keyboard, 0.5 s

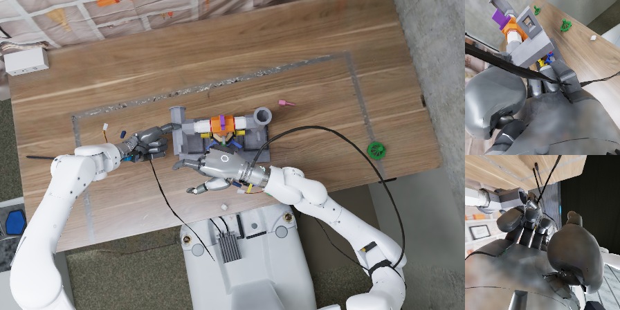R -129 1073 115, -81 55 -19, 46 42 -78, 61, tips -58 -124 241, -56 -200 240, -11 -127 172, 11 -127 167, 23 -134 139. L -159 1135 262, 99 6 10, -6 100 0, 37, tips -74 141 220, -75 192 222, -32 148 127, -13 151 125, 2 166 111. Camera 1384, 0 99 16, 100 0 0

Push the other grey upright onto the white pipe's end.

R> x1 L> d8 f1 w1 l2 x37
